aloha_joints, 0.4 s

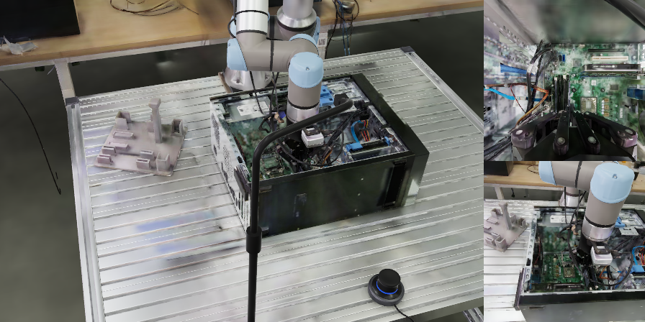R joints 72 -81 126 -136 -89 -197, 467 -2 55, 0 2 -100, 2 -100 -2, 4. Camera 1456 -438 1030, -72 21 -67, 27 96 1
[1.265, -1.412, 2.197, -2.371, -1.551, -3.446, 0.04]

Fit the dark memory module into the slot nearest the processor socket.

[1.265, -1.410, 2.200, -2.376, -1.551, -3.440, 0.00]
